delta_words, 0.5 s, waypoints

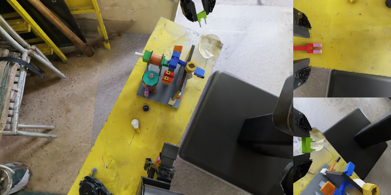R 187 645 419, 40 84 -37, -88 23 -43, 32. L 50 877 -101, 5 98 17, 95 0 -30, 43. Camera 913, 0 98 20, 100 0 0

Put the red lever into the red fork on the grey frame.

R right 0 tipaway 0 close 32 L down 12 away 4 tipaway 0 open 1
